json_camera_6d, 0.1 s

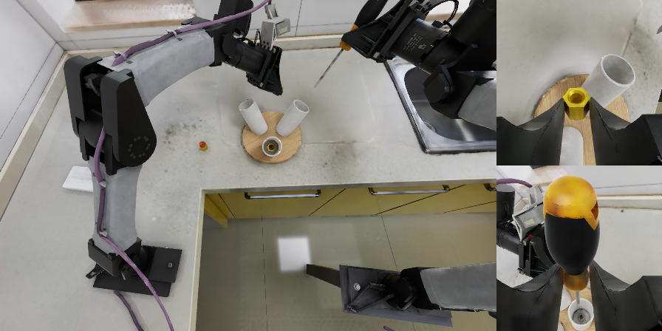R 220 -275 418, -61 -70 37, 73 -31 61, 24. L 82 -219 557, 84 10 53, 39 58 -72, 24. Camera 555, -5 -41 -91
{"right": {"position": [0.220, -0.275, 0.418], "rotation": [0.315, -0.642, -0.699, 0.727, -0.311, 0.613], "gripper": 0.024}, "left": {"position": [0.082, -0.219, 0.557], "rotation": [0.380, -0.807, -0.452, 0.386, 0.582, -0.715], "gripper": 0.024}}

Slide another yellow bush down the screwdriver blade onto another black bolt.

{"right": {"position": [0.220, -0.275, 0.418], "rotation": [0.317, -0.643, -0.698, 0.726, -0.309, 0.615], "gripper": 0.000}, "left": {"position": [0.116, -0.206, 0.519], "rotation": [0.398, -0.644, -0.653, 0.180, 0.753, -0.633], "gripper": 0.000}}
